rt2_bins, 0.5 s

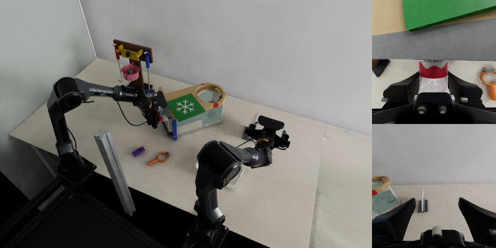R 396 -396 202, 94 -1 -34, -1 -100 0, 99. L 341 102 99, 38 0 -93, -67 -69 -27, 53. Camera -352 -370 993, 60 27 -75, 41 -91 0

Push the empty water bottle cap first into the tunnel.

0 128 128 128 128 128 128 1 130 127 128 128 128 128 223
